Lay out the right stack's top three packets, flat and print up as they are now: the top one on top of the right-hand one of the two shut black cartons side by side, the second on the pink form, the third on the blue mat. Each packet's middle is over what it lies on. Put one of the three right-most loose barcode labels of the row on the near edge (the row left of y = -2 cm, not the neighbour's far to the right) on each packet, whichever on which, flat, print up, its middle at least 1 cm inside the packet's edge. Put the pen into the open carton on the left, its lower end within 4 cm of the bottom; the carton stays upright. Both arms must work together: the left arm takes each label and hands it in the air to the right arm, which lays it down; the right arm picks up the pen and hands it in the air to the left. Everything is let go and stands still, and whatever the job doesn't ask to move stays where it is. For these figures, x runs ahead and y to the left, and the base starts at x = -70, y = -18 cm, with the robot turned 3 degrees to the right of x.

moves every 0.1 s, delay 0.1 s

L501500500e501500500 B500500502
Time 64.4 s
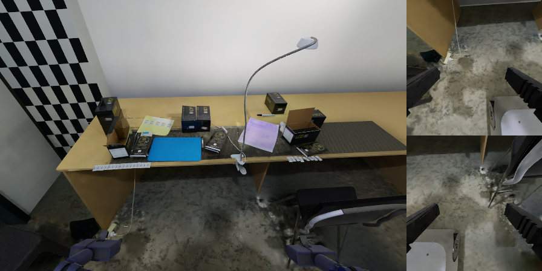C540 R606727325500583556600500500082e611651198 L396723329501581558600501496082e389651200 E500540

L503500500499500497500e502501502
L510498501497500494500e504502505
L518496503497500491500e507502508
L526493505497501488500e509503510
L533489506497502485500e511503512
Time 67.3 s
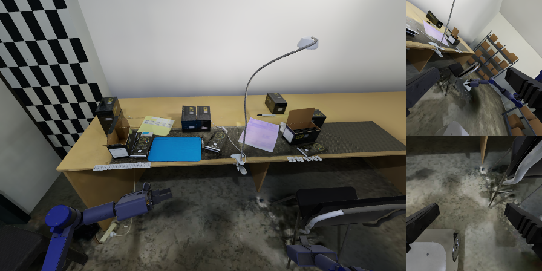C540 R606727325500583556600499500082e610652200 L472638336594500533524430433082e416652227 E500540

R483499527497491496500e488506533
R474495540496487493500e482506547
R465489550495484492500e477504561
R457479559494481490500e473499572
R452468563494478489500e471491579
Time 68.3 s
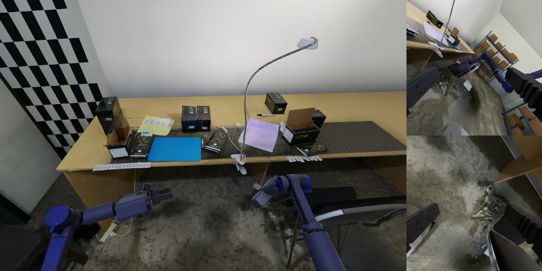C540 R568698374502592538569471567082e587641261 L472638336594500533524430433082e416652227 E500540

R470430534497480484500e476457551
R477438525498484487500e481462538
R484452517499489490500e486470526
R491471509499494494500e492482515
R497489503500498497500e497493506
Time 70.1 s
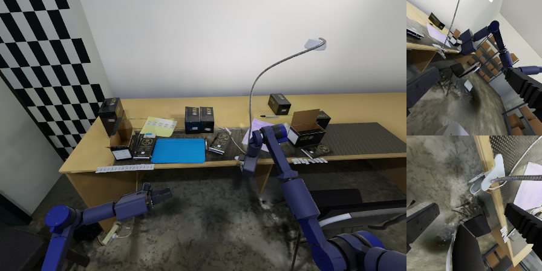C539 R557661391515592536536461585082e577617286 L473634338594500533524430433082e417648229 E500540

B510516500
B511515500
B511515500
B511515500
B511516500
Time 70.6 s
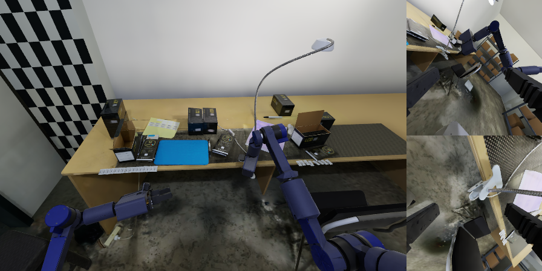C540 R556662389515592536536461585082e576617284 L472634336594500533524430433082e416648227 E500540

B511516500
B511516500
B510516500
B510515500
B512514500
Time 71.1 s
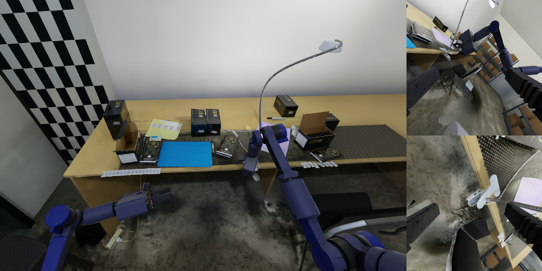C540 R556662388515592537536461585082e577617283 L472634334594500534524430433082e417648225 E500540

B514513500
B515512500
B516511500
B516511500
B516511500
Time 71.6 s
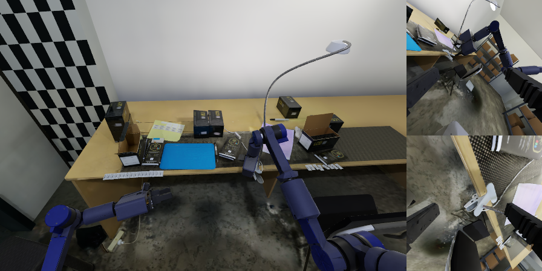C540 R557663391515592537535461585082e578619286 L473635337594500534524430433082e418650228 E500540

B516511500
B516511500
B516511500
B516511500
B516511500
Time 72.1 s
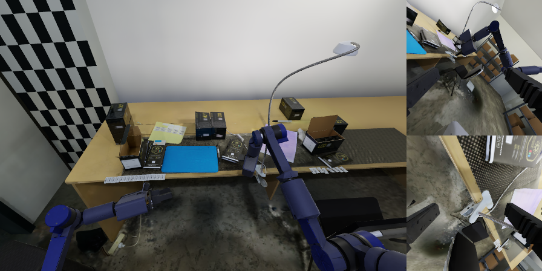C540 R556663388515592536537461584082e575619283 L471635336595500532523430432082e414650227 E500540

B517511500
B517511500
B517511500
B517509500
B518506500
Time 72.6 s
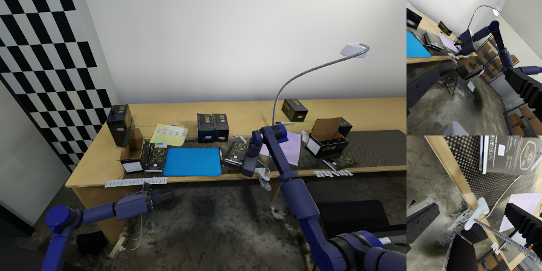C540 R556663388515592536536461585082e577619284 L472635335594500533524430433082e417650226 E500540

B518503500
B519502500
B519501500
B519501500
B519501500
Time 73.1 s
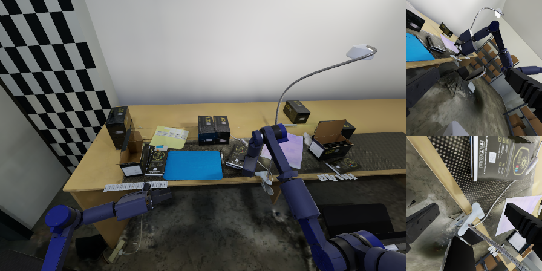C540 R559662388515592536537461584082e579618284 L475634336595500532523430432082e418649228 E500540

B519501500
B519501500
B519501500
B519501500
B519501500
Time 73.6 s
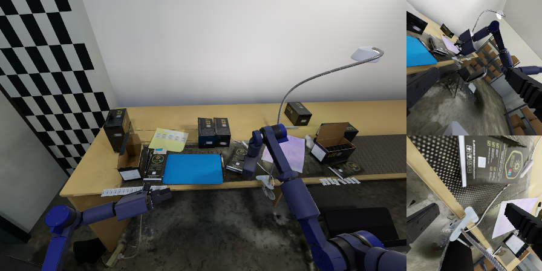C540 R557662388514592537535461585082e579618284 L474635334594500535525430433082e420649224 E500540

B519501500
B519501500
B519501500
B519501500
B519501500
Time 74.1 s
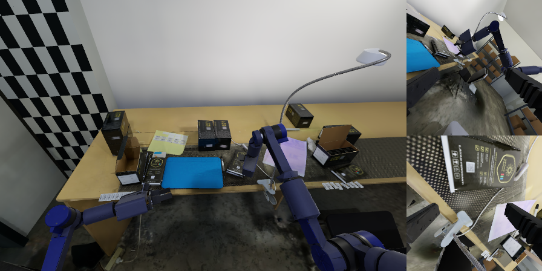C540 R557663387515592536536461584082e577619282 L473635334594500533523430432082e417650226 E500540

B519501500
B519501500
B519501500
B519501500
B519501500
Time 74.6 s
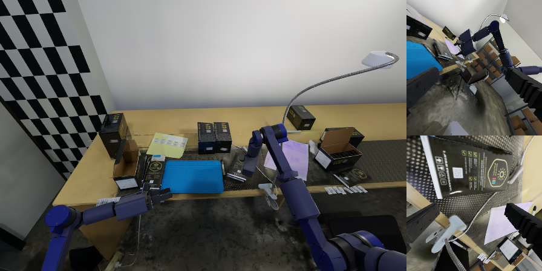C540 R556663389515592536536461585082e576619285 L472635336594500533524430433082e416650227 E500540

B519501500
B519501500
B519501500
B519501500
B519501500
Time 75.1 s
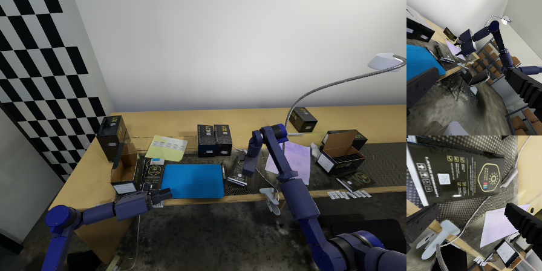C540 R558663388515592536536461585082e579618283 L474635335594500533524430433082e418649226 E500540

B519501500
B519501500
B519501500
B519501500
B519501500
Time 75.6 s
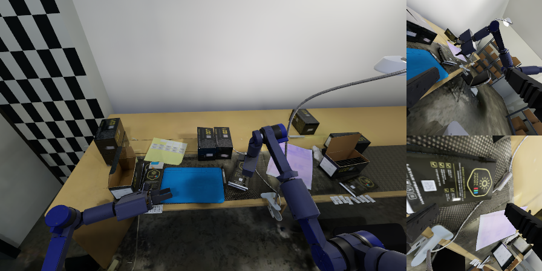C540 R557664389515592536536461585082e577619284 L473636336594500533524430433082e417650226 E500540

B519501500
B519501500
B519501500
B519501500
B519501500
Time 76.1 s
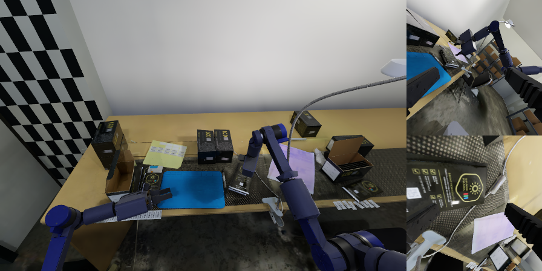C540 R558663389515592537535461585082e579618284 L474635335594500534524430433082e419649226 E500540

B519501500
B519501500
B519501500
B514501500
B509501500
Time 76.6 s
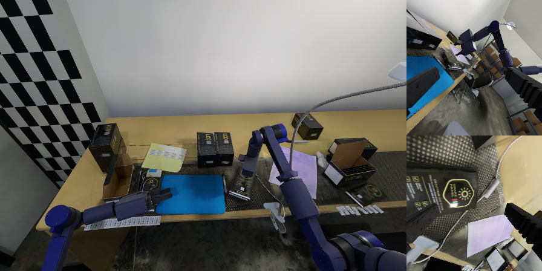C540 R560661388515592536537461584082e579617282 L475634336595500532523430432082e418648227 E500540

hold
hold
hold
hold
R501504504500500501481
R503508508500500501481
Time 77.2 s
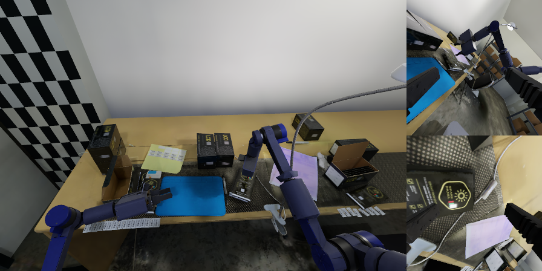C540 R556664387515592536536461585078e577619282 L472636333594500534524430433082e417650224 E500540

R503510509499500500472
R503509509499499500478
R503508509500499500470
R503509509500500500478
R503510509500500500473
